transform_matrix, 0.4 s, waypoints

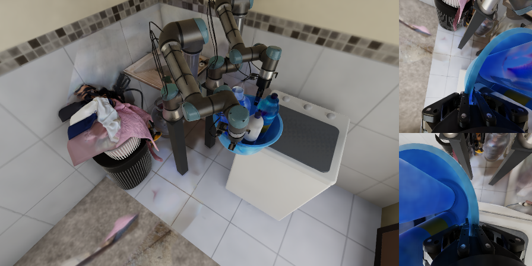R -459 -74 206, -7 21 -98, 32 -92 -22, 7. L -540 257 207, 9 -28 -96, 31 -91 29, 9. Camera -784 774 1001, 42 -44 -79, -72 -69 0
right matrix: 0.945 0.319 -0.073 -0.459 0.327 -0.922 0.209 -0.074 -0.001 -0.221 -0.975 0.206; gripper: 0.007
left matrix: 0.947 0.306 0.094 -0.540 0.320 -0.906 -0.276 0.257 0.001 0.291 -0.957 0.207; gripper: 0.009

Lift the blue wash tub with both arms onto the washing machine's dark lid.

right matrix: 0.945 0.318 -0.078 -0.557 0.328 -0.922 0.207 -0.214 -0.006 -0.221 -0.975 0.199; gripper: 0.000
left matrix: 0.948 0.307 0.085 -0.642 0.318 -0.908 -0.271 0.121 -0.006 0.284 -0.959 0.200; gripper: 0.000
